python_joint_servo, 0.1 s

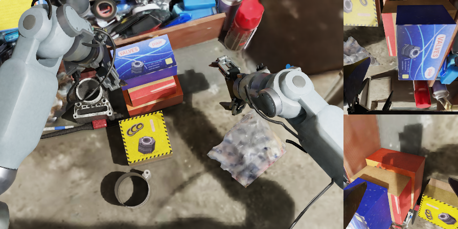R joints -43 54 -10 95 144 11 55, 493 -103 195, 36 39 -85, -86 -22 -47, 101. L joints 25 -60 4 -82 -151 -38 -86, 532 126 283, 8 -36 -93, 98 21 0, 100. Camera 146 39 1333, 24 -2 -97, -9 -100 0
right.servo_j([-0.757, 0.942, -0.173, 1.653, 2.515, 0.184, 0.953])
right.gripper.move(0.101)
left.servo_j([0.429, -1.047, 0.066, -1.428, -2.644, -0.665, -1.499])
left.gripper.move(0.100)

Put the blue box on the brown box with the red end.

finish()
